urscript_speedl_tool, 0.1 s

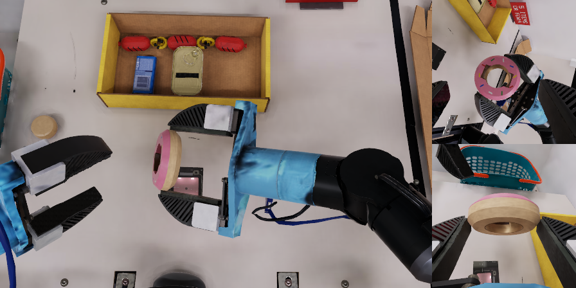R -59 490 114, -88 42 22, 14 -22 96, 79. L -148 442 84, 68 47 55, 32 -88 36, 95. Camera 834, -1 96 27, 100 1 0

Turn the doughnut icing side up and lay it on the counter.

speedl(in_tool([-0.004, -0.003, 0.006, -0.02, -0.01, -0.01]), a=5) # right
rq_move(153) # right
speedl(in_tool([-0.006, -0.004, 0.067, 0.08, -0.44, 0.04]), a=5) # left
rq_move(1) # left
